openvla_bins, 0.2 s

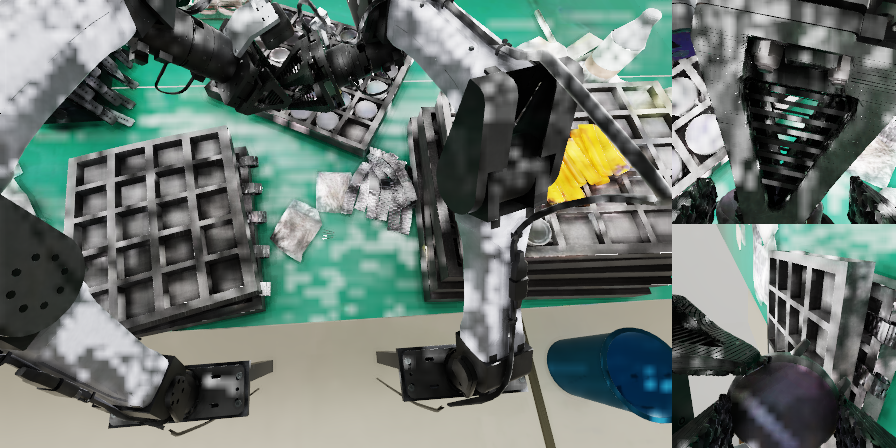R -87 -213 480, -93 32 21, 30 26 92, 48. L -93 -214 461, 60 1 80, 43 84 -33, 62. Camera 547, 3 -39 -92

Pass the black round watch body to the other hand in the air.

128 128 128 128 128 128 117 128 128 128 127 128 128 168
